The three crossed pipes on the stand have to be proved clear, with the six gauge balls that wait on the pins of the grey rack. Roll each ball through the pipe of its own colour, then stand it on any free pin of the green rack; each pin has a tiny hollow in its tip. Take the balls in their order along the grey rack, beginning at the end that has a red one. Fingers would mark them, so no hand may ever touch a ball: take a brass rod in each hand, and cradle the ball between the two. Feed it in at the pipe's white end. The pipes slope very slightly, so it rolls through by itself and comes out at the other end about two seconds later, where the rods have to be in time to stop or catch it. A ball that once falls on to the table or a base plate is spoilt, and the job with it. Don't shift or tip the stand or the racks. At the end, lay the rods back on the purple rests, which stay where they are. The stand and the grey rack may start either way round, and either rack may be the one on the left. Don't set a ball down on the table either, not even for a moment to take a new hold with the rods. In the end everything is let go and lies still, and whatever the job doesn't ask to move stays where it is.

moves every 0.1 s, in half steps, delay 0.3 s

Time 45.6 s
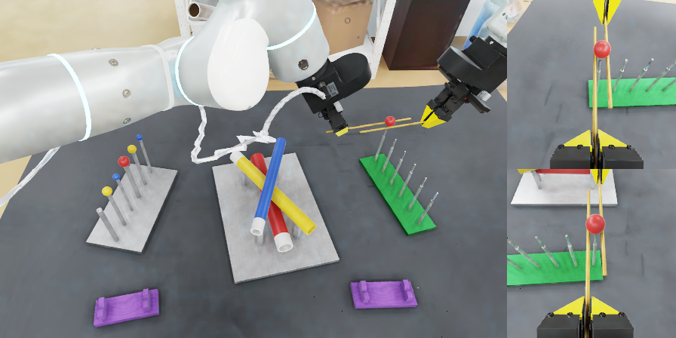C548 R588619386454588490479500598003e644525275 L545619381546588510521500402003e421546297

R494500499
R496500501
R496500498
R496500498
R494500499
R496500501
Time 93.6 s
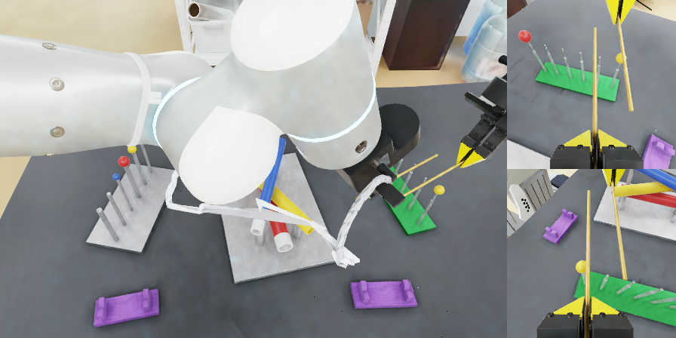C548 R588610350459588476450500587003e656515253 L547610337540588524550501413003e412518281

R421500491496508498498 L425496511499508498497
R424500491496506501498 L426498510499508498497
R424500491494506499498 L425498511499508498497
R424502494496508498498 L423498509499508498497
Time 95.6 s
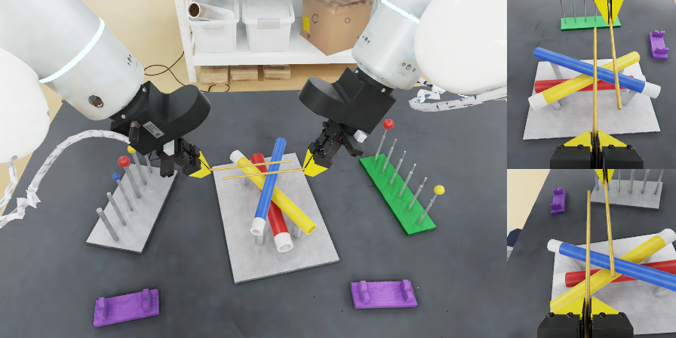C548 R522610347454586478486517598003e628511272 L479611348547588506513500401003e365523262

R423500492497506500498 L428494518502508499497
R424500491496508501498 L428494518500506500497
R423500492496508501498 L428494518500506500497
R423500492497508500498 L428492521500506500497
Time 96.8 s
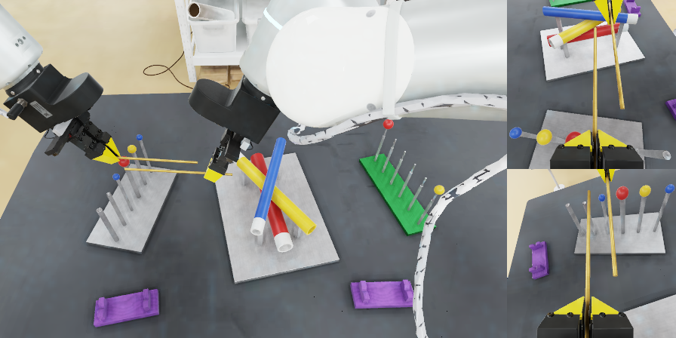C548 R482610345450585482508526596003e601512280 L439611356547588495491500400003e356524253

R459506497498504501498 L465500510500502500497
R462506497498506501498 L468506505502506499497
R462510494 L469508506
R468510495497502500498 L476508501499502498497
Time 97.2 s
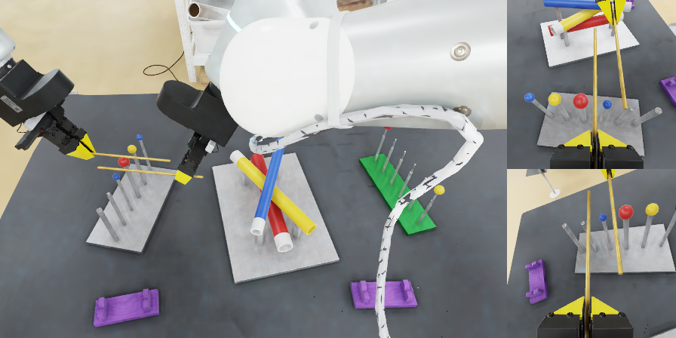C548 R471610344449584483513527595003e592514281 L429611358547588493487500401003e354525252

R475508497 L481506502
R479506496 L485506504500502500497
R482504496500502500498 L488506501
R483504495 L490504500
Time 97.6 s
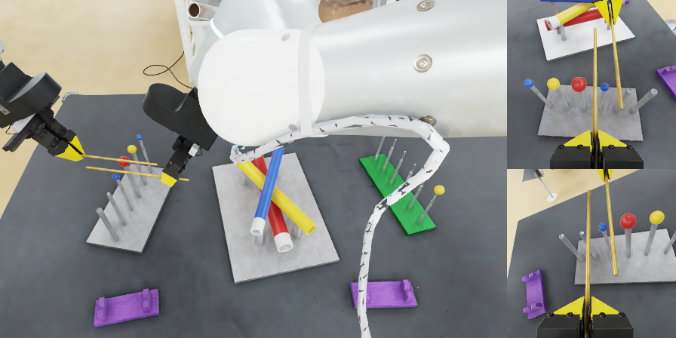C548 R465612344448584483515529595003e587515282 L424612359547588492484500401003e354526252

R485506497 L490506500
R486508498498502501498 L490506500500502500497
R486508498 L490506500
R490506497 L493504501
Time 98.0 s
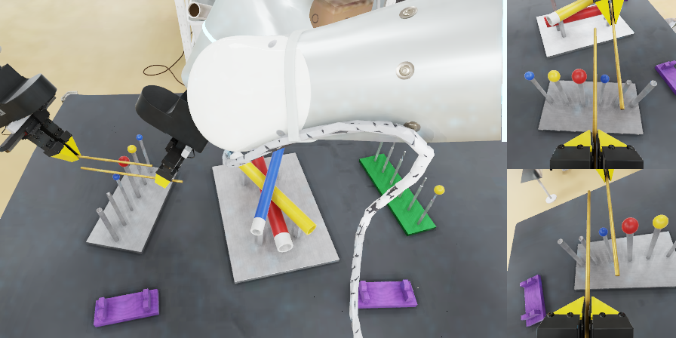C548 R462613344448584484516529594003e585516283 L421613359547588492483500401003e353526252

R495504497
R496500498
hold
hold
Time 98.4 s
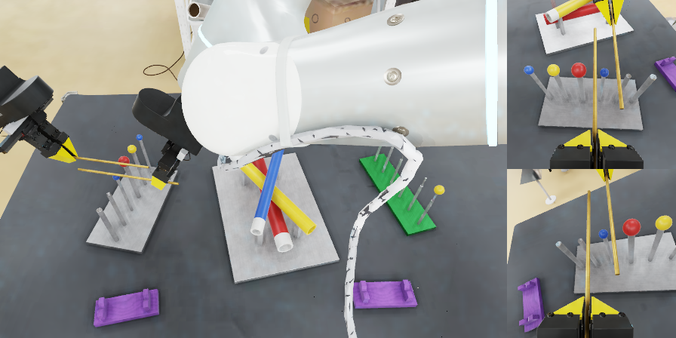C548 R461614344448584484517529594003e584516283 L420614359547588492482500402003e353527252

hold
hold
R499500498500500497498
L500502500500500497497
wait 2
L504498499
L504498499
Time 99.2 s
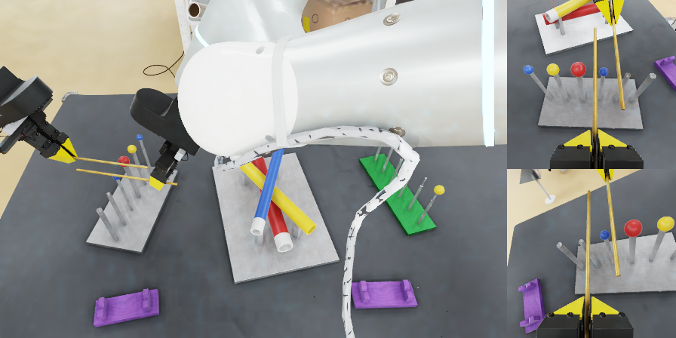C548 R460614344448584484518529594003e583516283 L419614359547588492482501402003e353527252

hold
hold
hold
hold
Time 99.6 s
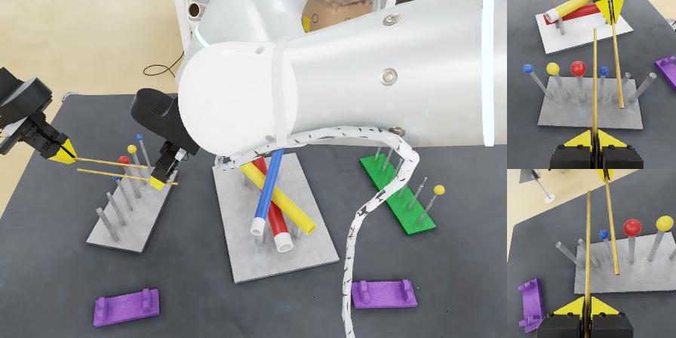C548 R460614344448584484518529594003e583516283 L419614359548587492482500402003e353527252

hold
R502506499 L500506500
R503514498 L499512498
R503524498 L499524496
R503534498 L499532496
R503538498 L499538496
R502538499 L498538497
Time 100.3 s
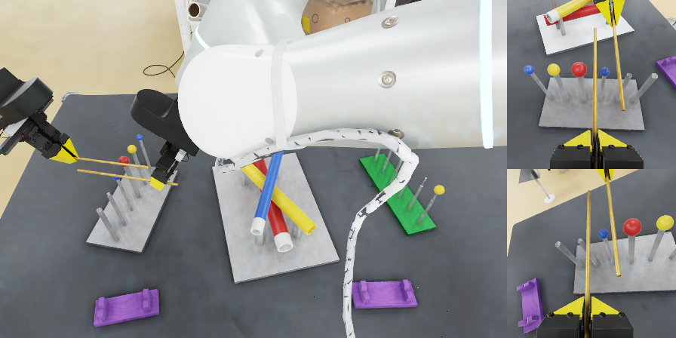C548 R460615344448584484518529594003e583516283 L420615359548587493482501402003e353527252

R501528502 L498530497
R502518503 L498522497
R503506508 L496512495
R503500510 L495506494
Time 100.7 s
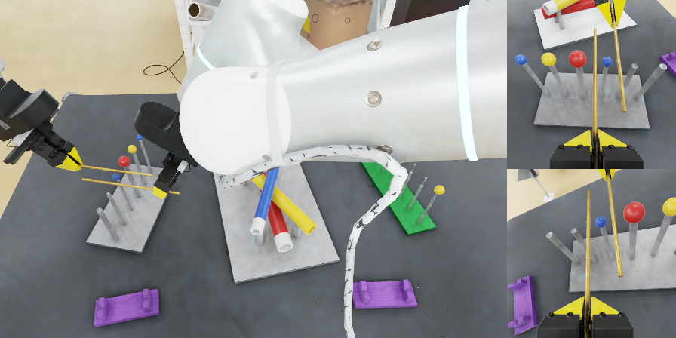C548 R460620343448584484518529594003e582518284 L420621359548587492482501402003e352529253

R501500512 L493502491
R503502510 L491500489
R503504508 L492502493
R504502505 L495502497
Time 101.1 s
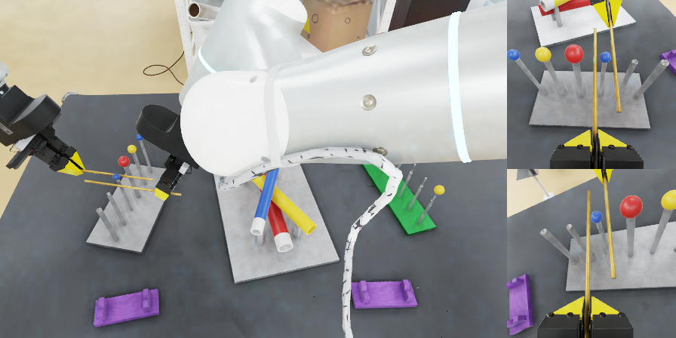C548 R461622344449584484518529594003e581519285 L420622359548587492482501402003e352530253

R500496503 L497498500
R498488501 L498492501
R498484501 L498488501
R497480500 L498482504
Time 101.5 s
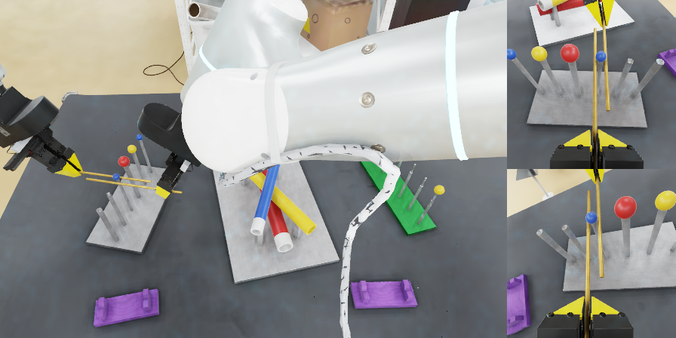C548 R461622345449584484518529594003e581520285 L420622358548587492482501402003e352529253

R497474502 L497478505
R497472502 L495476504
R497468502 L495470504
R498464501 L495466504
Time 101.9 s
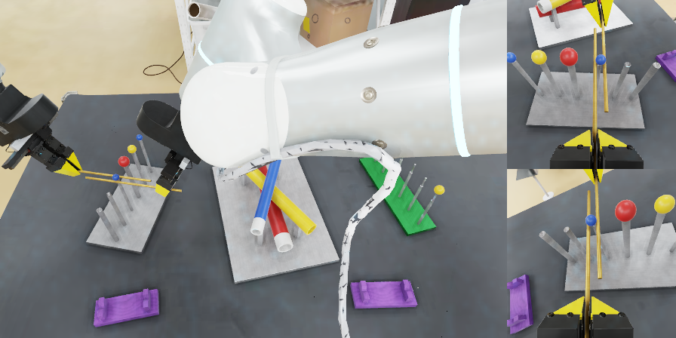C548 R461620345449584483518529594003e582519285 L420621357548587491482500402003e352528252

R498462501 L497464505
R500462503 L497466505
R498468501 L497470505
R498472501 L497474505
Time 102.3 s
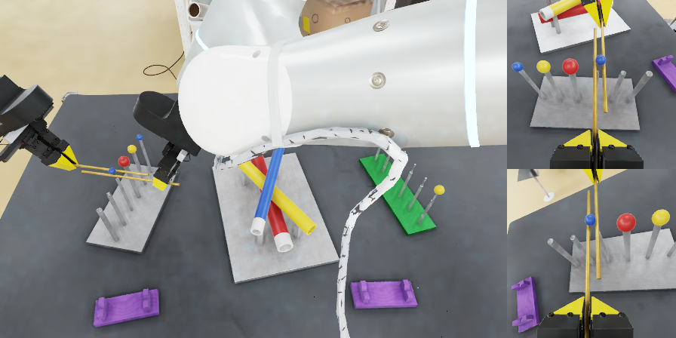C548 R461615345449584483518529594003e582518284 L420616357548587491482500402003e352527251

R499480498 L497482502
R499486498 L497486502
R500494500 L497494500
L497498500
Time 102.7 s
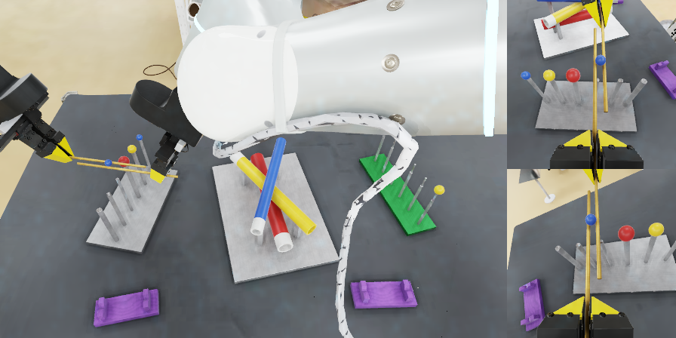C548 R461611346449584484518529594003e583516283 L420611357548587491482500402003e353525250

hold
hold
hold
hold
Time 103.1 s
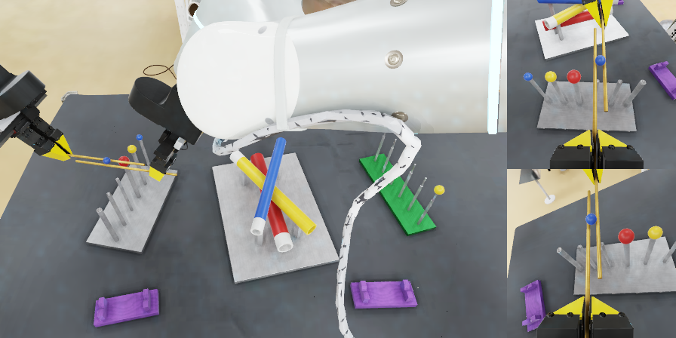C548 R461610346449584484518529594003e584516282 L419610357548587492482501402003e353525250

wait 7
R503500500 L503498500
R506500501 L507496499
R509500498 L510496497
R513502497 L513498495
R518502494 L518498491
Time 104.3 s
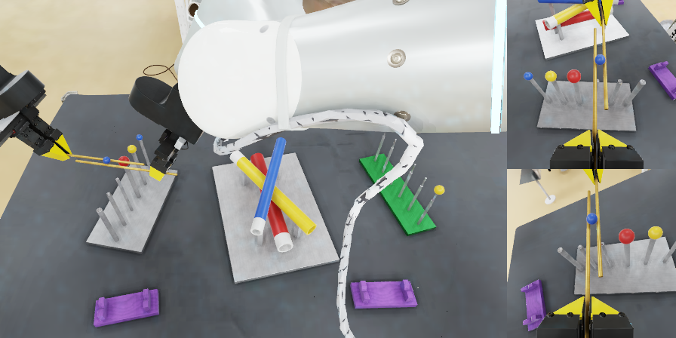C548 R461610345448584484518529594003e584515282 L419610357548587492482501402003e353525249

R522502493 L521498488
R525502490 L527498486
R530502489 L529500485
R531502488 L530500484
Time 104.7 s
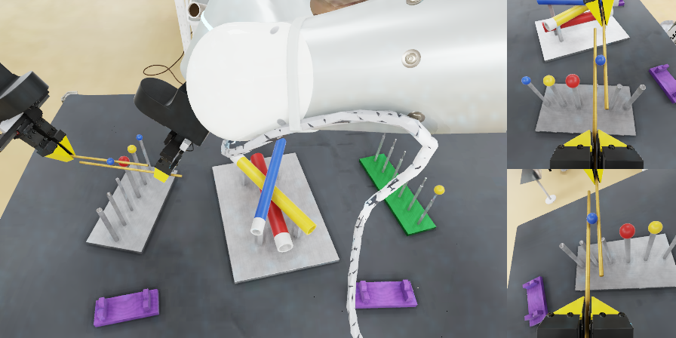C548 R463610344448584484517529594003e586514282 L422610356548587492483501401003e353524249

R531502488 L530498484
R531502488 L530498484
R531502488 L532498485
R531502488 L530500484
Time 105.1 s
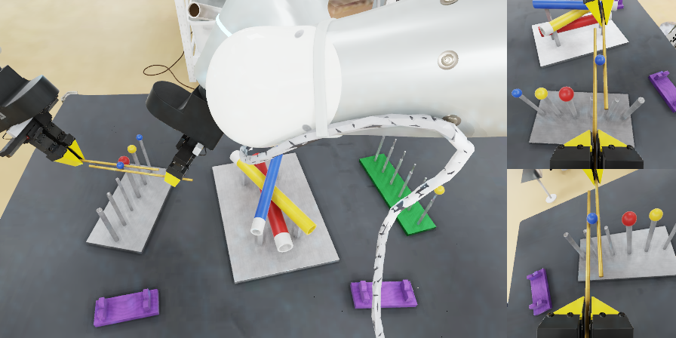C548 R468610342448584484517529594003e591512280 L427610354548587492483500401003e353523248

R531502488 L530498484
R532502485 L530498484
R532502485 L530498487
R530502487 L532500485
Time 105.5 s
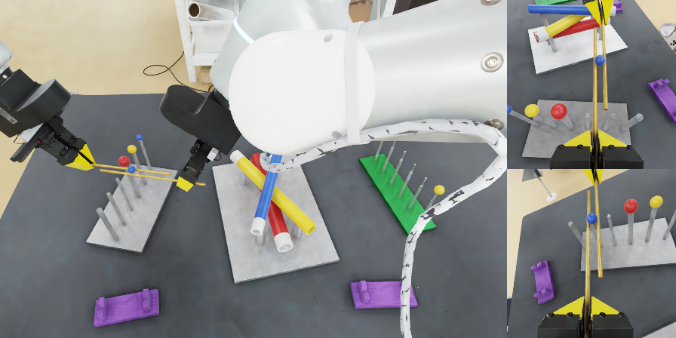C548 R473610340448584484517529594003e595510279 L432610351548587492483500401003e354523248

R531502488 L532500485
R531502488 L532500482
R531502488 L530500484
R531502488 L532500482
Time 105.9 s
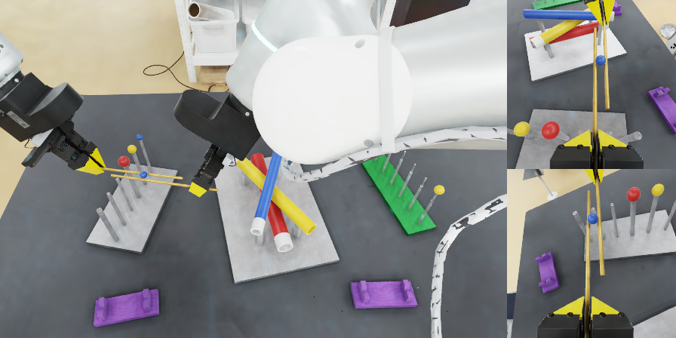C548 R479610337448584484517529594003e600509277 L437610349548587492483500401003e354522248

R531502488 L533500484
R531502488 L533500484
R531502488 L533500484
R531502488 L533500484
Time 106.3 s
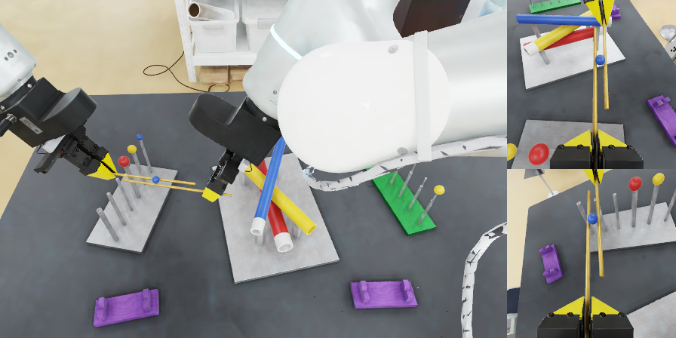C548 R484610334448584484517529594003e605507275 L443610346548587492483500401003e355521248

R531502488 L533500484
R530502489 L532500485
R528502491 L530502484
R524502491 L527502486
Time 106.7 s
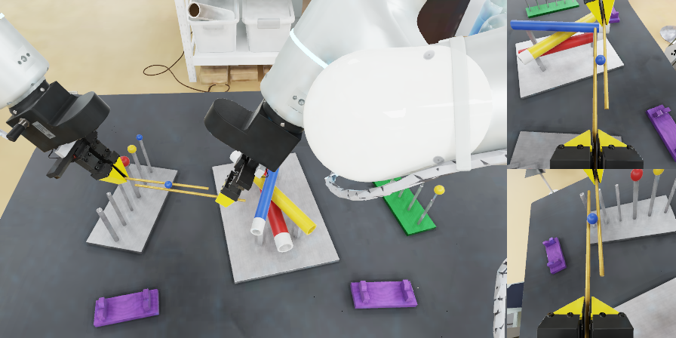C548 R490610332448584484517529594003e609506272 L448610343548587492483501401003e355521248

R521502494 L524502489
R516502495 L519500492
R515502496 L517500492
R513502497 L515500493
